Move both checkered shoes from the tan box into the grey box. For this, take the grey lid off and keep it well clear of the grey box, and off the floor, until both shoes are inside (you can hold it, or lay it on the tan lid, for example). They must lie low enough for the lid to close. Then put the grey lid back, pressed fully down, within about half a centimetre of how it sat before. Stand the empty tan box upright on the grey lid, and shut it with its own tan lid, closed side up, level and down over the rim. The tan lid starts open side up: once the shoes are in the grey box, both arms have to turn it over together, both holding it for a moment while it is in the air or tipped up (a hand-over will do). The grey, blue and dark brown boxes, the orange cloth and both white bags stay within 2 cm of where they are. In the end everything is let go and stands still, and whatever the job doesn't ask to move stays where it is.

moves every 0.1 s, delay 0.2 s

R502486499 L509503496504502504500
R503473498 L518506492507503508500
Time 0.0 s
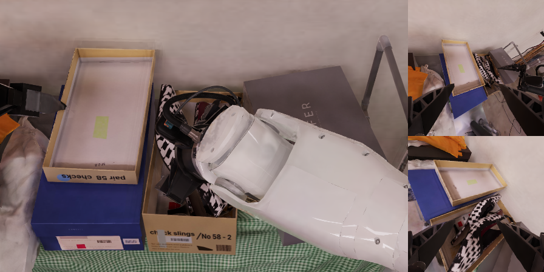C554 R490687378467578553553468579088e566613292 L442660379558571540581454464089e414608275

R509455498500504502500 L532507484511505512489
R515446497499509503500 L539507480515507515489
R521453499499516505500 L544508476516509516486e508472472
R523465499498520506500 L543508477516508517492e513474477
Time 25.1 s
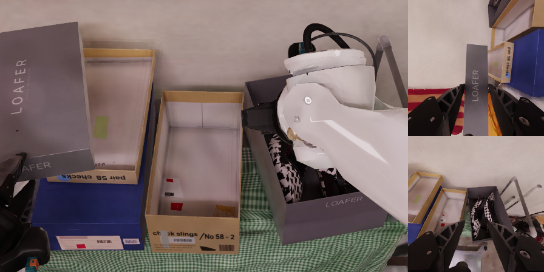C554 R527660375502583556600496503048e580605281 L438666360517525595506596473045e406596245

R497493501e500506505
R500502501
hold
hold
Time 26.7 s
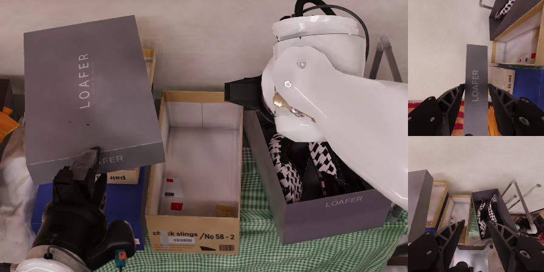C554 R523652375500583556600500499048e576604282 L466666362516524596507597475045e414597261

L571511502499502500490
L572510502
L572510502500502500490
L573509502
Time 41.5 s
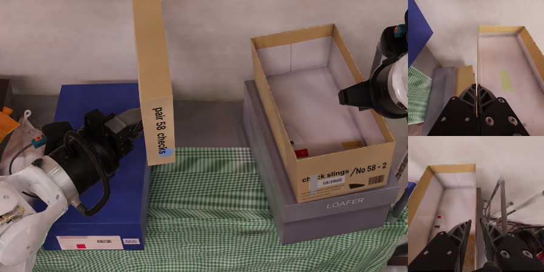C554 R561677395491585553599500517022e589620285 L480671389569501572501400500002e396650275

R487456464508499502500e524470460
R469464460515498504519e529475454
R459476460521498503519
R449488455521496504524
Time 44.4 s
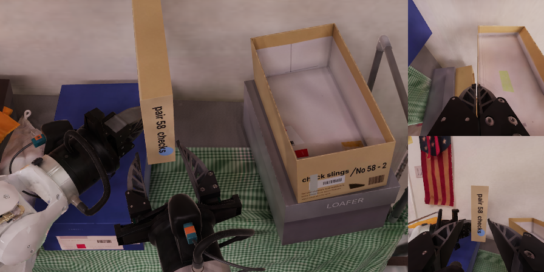C554 R484654357472499596596501528054e567608288 L480671389569500572501400499002e396650275

R499500517
R500500510
R499500504500500500460
R500500502500501500460
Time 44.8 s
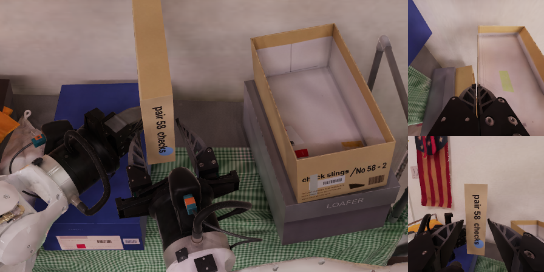C554 R483654366472498596596502528054e567611290 L480671389569500572501400499002e396650275

R499500500500500500460
R499500500500500500460
R499501500500500500460
hold
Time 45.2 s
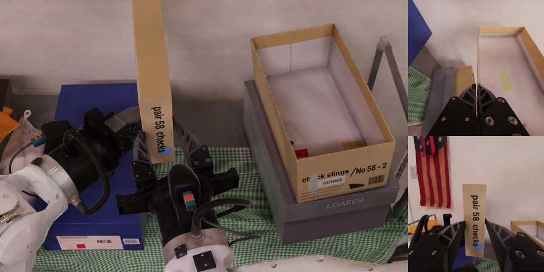C554 R484654367473498596596502527041e567612290 L480671389569500572501400499002e396650275

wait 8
L500500499500501500526
L500500499500501500526
L499500501500499500519
R501498501 L498501502
R501498501 L498501501
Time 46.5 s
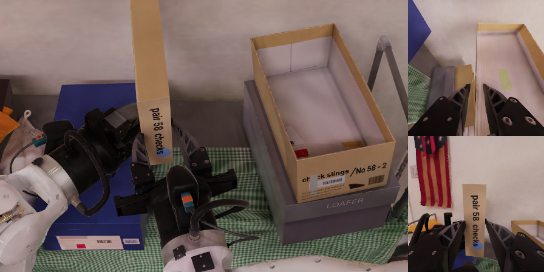C554 R483654366473498596596502527041e567612291 L480670388570500571500400499025e396650275

R501498501 L498502502
R502498501 L498502502
R502498501 L487500491499499501511
L475499480499499501511
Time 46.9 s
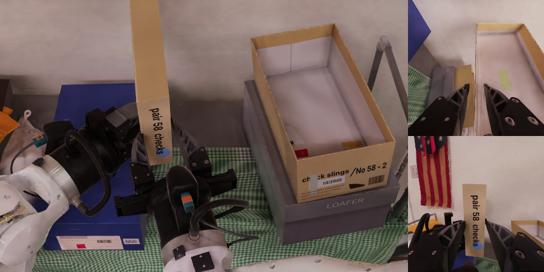C554 R483654366472498596596502528041e567612291 L481670388570500572500400499027e396650274

R509498500500500493490 L467499476500499500517
R517496501500500486490 L467500476500499500512e480506466
R529493502502501478490 L478501486499498500507e488508478
R535492502502501473490 L488504497
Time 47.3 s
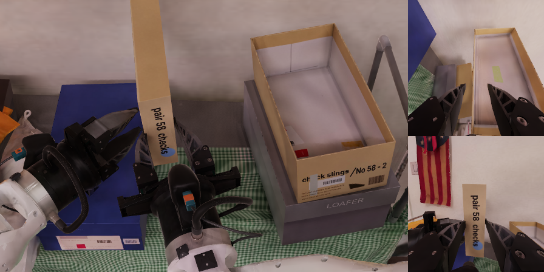C554 R485654367472501596596495528041e568610289 L473669380571500571501400499045e391650267

R539491502502502471490 L496506501
R540489502503502471490 L497504501
R540491502503501470490 L497504501
R541493503503500470490 L497504501
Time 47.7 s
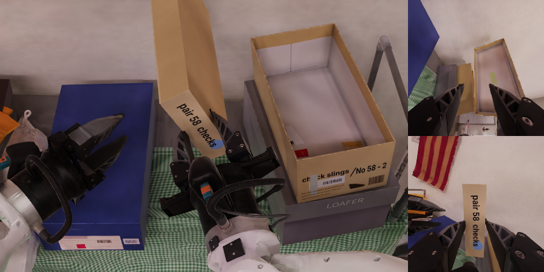C554 R499652367475509596587458526041e574600279 L470668378570500571500400499049e388652262

R543496502504499471490 L496503502e500508498
R545498502504499471490 L496503502e499509498
R547502502503499470490 L497506501
R548504502504498470490 L497507500
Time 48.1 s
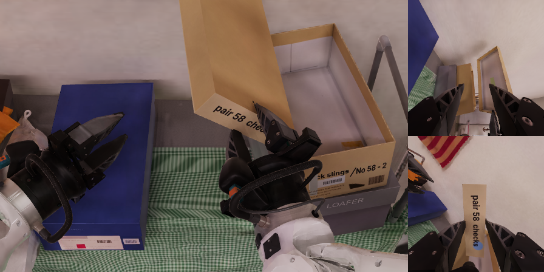C554 R515651368479515597560424525041e578592268 L470668378570500572500400499049e388653262

R549507502504498471490 L497503501
R550510502503497471490 L498502501
R549512502503497471490e496494490 L498502501
R550515502503498471490e493496496 L498502501e500508499
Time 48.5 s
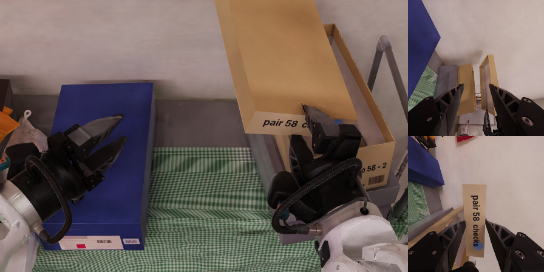C554 R533653369481518597521405522041e577587260 L470669378570500572500400500049e388654262

R531521501502499483490 L498502501e500509498
R513523500500500494490 L498506500
R502516500 L498506500
R500506500 L498502501
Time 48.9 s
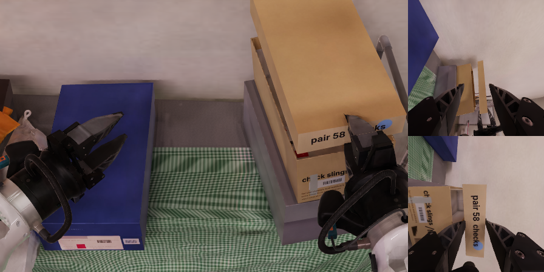C554 R548660370484519597491402518041e576586259 L470668378570500572500400499049e388656262

L498502501
L498502501
L498502501
L498502501
L498502501
L499501500
hold
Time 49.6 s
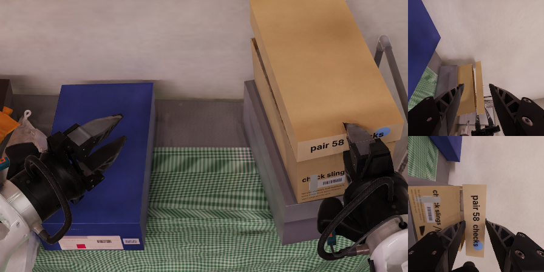C554 R548663370484521597490402519041e575587261 L470669378569500572500400500049e388656262

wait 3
R502503500499500501490
R503506500498499502490
R503510499
R503510499
R502512499497500500490
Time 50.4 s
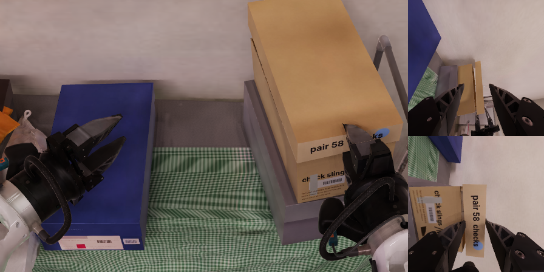C554 R548664370483521596491402520041e576587262 L469669378569500572500400500049e388656261

R502512499495500499490
R501507500497500500490
hold
hold
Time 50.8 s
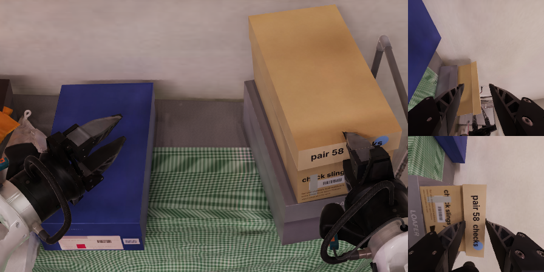C554 R549668369483525595490403524041e576588263 L469669378569500572500400500049e388656261

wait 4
R501506499
R501512499
R502514498
R501512498
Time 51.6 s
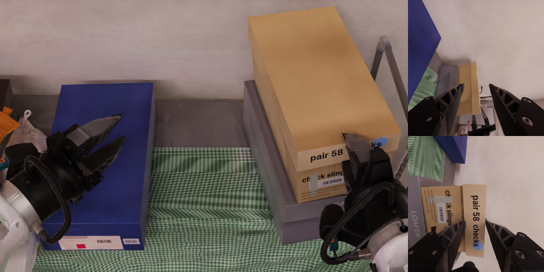C554 R549669369482525595491403524041e576589264 L469669378569500572500400500049e388656261

R501507499500501499516
R500504499500501499516
R499501499499500500514
R499502499
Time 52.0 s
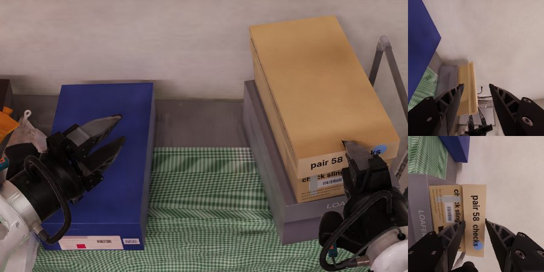C554 R549673369483525595491403523048e576591267 L469669378569500572500400500049e388656261

hold
hold
hold
hold
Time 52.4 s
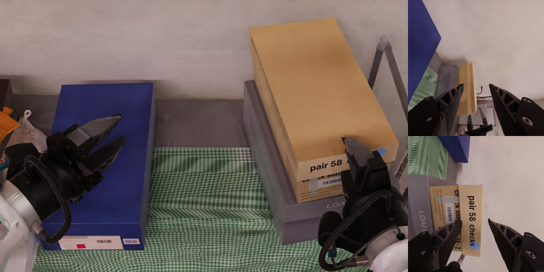C554 R549673369483525595491403524055e576590266 L469669378569500572500400500049e388656261

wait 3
R502497486500500500508
R504493473500500500508
R506490467500500500512
R506490468501501500508
R504493481501501500505
R502498493
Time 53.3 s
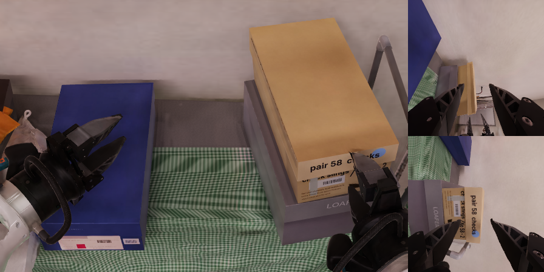C554 R551671359483526595490403524067e578587260 L469669378569500572500400500049e388656261

hold
hold
hold
hold
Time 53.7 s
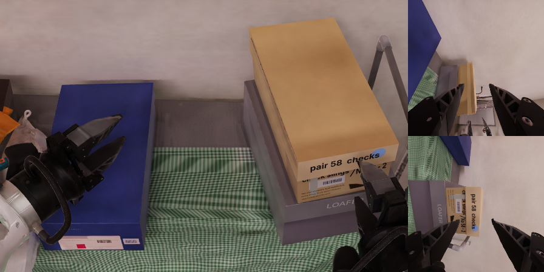C554 R552670356484525595490403524070e578586256 L469669378569500572500400500049e388656261

hold
hold
hold
hold
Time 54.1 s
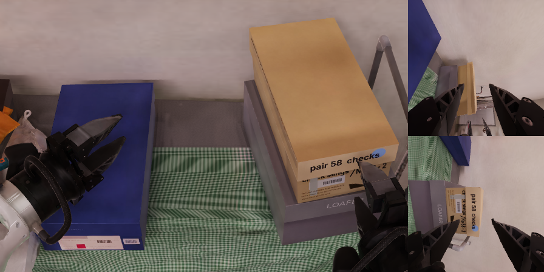C554 R551670356484525595491403524070e578586256 L469669378569500572500400500049e388656261

hold
hold
hold
hold
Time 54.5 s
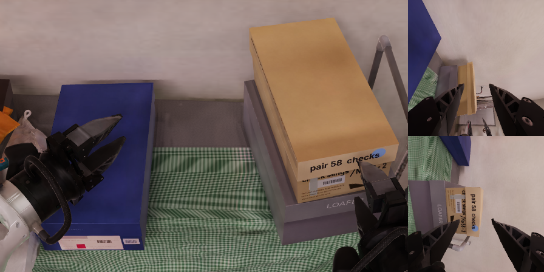C554 R551670356484525595491403524070e578586256 L469669378569500572500400500049e388656261

hold
hold
hold
hold
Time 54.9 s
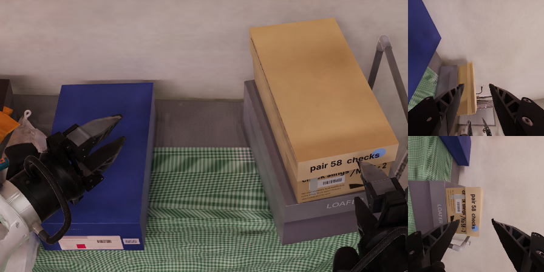C554 R551670356484525595491403524070e578586256 L469669378569500572500400500049e388656261

done
